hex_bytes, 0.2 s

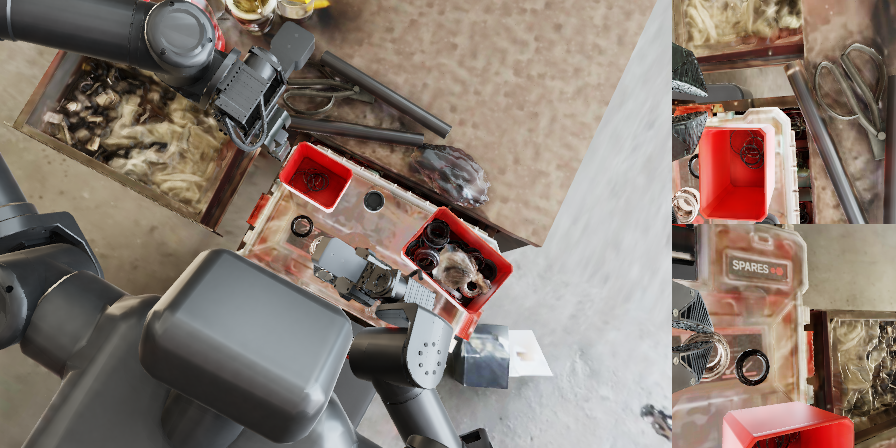R -23 1016 79, -50 82 28, 49 0 87, 8. L -110 900 254, 0 100 0, 85 0 -53, 15. Camera 1061, 0 99 14, 100 0 0

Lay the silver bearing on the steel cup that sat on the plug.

7E57FA82D800800800FFF800800800800800800D39
